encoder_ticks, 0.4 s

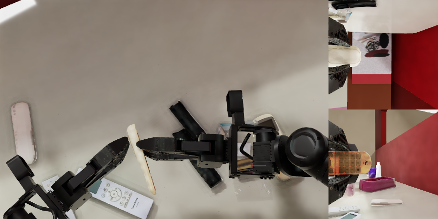R joints 1 -33 28 -87 -99 37 31, 353 -13 192, 42 91 0, 0 0 -100, 44. L joints -4 27 -19 -79 89 53 -33, 372 8 191, 34 -94 0, 0 0 100, 35. Camera 154 16 1181, 25 -10 -96, -38 -92 0
2061,1673,2372,1062,923,2473,2396,44,1998,2354,1832,1148,3061,2651,1676,35

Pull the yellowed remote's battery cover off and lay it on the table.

2060,1673,2373,1061,923,2473,2396,0,1993,2355,1829,1153,3057,2652,1667,22
